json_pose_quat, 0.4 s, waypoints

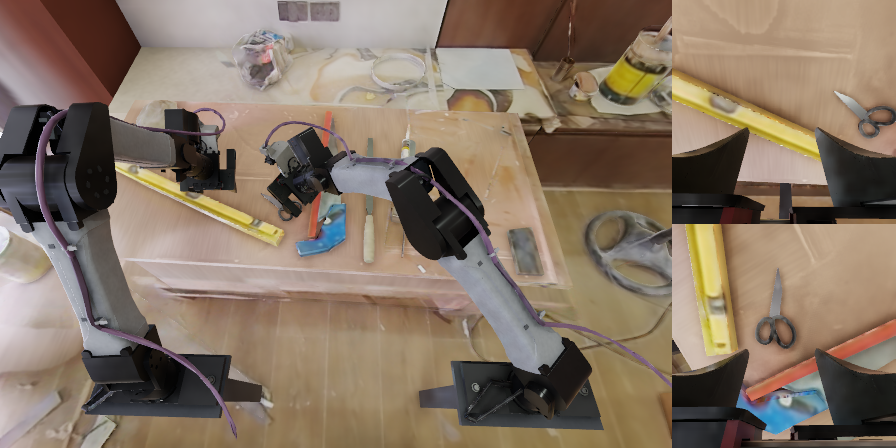R 442 128 71, 33 60 -73, 87 -49 -1, 86. L 459 335 86, 50 0 -87, 3 -100 1, 87. Camera -29 2 759, 49 2 -87, 2 -100 -1
{"right": {"position": [0.442, 0.128, 0.071], "rotation": [0.190, -0.805, -0.467, -0.313], "gripper": 0.086}, "left": {"position": [0.459, 0.335, 0.086], "rotation": [0.003, 0.966, 0.015, 0.256], "gripper": 0.087}}

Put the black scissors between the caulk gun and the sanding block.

{"right": {"position": [0.448, 0.144, 0.053], "rotation": [0.185, -0.811, -0.456, -0.316], "gripper": 0.087}, "left": {"position": [0.468, 0.419, 0.083], "rotation": [-0.123, 0.871, 0.396, 0.264]}}
